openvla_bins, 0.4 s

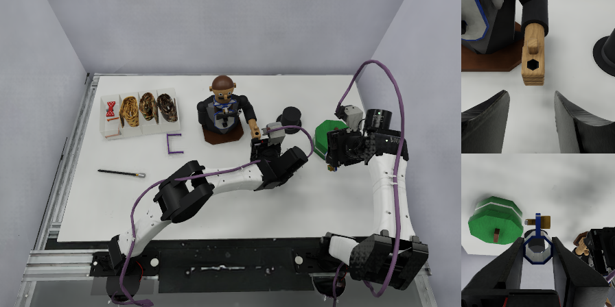R 313 10 899, -22 -7 97, -95 22 -21, 36. L 99 -37 1021, -22 -72 65, 97 -18 13, 48. Camera 962, 3 -50 -87

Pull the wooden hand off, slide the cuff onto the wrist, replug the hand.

129 128 128 129 128 128 0 128 128 128 128 128 128 136
